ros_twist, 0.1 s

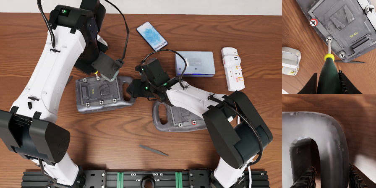R 341 55 43, 22 59 -78, 14 -81 -57, 33. L 364 182 210, 9 9 -99, -87 50 -3, 20. Camera 64 34 792, 33 -1 -94, 0 -100 1

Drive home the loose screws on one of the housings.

right_twist: {linear: {x: 0.000, y: 0.000, z: 0.000}, angular: {x: 0.00, y: 0.00, z: 0.00}}
right_gripper: {position: 0.000}
left_twist: {linear: {x: 0.040, y: -0.054, z: 0.058}, angular: {x: -0.17, y: -0.32, z: 0.56}}
left_gripper: {position: 0.000}
